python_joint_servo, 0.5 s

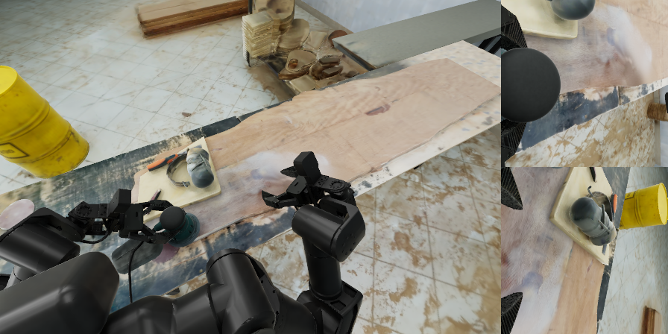R joints 23 -24 -71 -152 5 76 97, 264 -438 203, 75 32 -58, 38 -92 -1, 95. L joints -45 22 -46 -136 19 79 -55, 292 -126 136, -13 -76 -64, -99 15 2, 72. Camera -10 -240 793, 50 -24 -83, -44 -90 0
right.servo_j([0.398, -0.415, -1.244, -2.655, 0.084, 1.319, 1.689])
right.gripper.move(0.095)
left.servo_j([-0.780, 0.384, -0.803, -2.372, 0.330, 1.378, -0.968])
left.gripper.move(0.072)

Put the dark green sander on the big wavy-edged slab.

left.servo_j([-0.769, 0.342, -0.871, -2.311, 0.292, 1.315, -0.923])
left.gripper.move(0.032)
